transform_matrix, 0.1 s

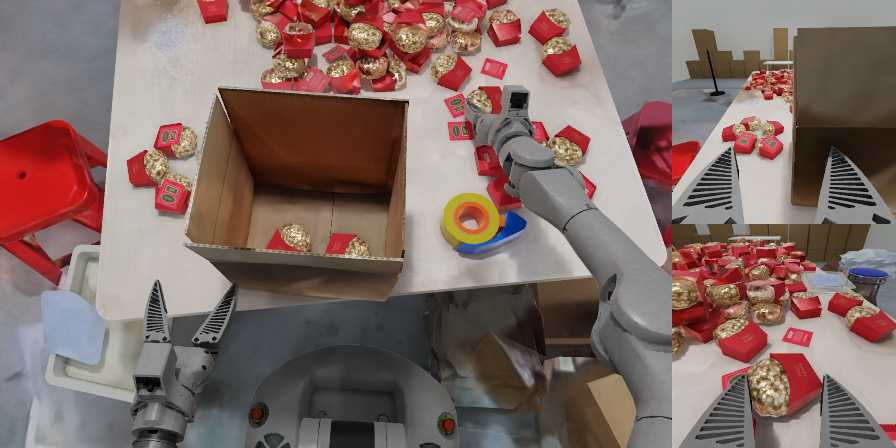R 838 -292 30, 81 -1 -59, -1 -100 0, 93. L 345 270 193, 94 2 -35, 2 -100 -1, 119. Camera 168 11 979, 36 4 -93, 4 -100 -2
right matrix: 0.589 -0.008 0.808 0.838 -0.002 -1.000 -0.008 -0.292 0.808 0.003 -0.589 0.030; gripper: 0.093
left matrix: 0.348 0.017 0.937 0.345 -0.006 -1.000 0.021 0.270 0.938 -0.013 -0.348 0.193; gripper: 0.119

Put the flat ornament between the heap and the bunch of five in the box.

right matrix: 0.588 -0.006 0.809 0.836 0.000 -1.000 -0.007 -0.290 0.809 0.004 -0.588 0.027; gripper: 0.052
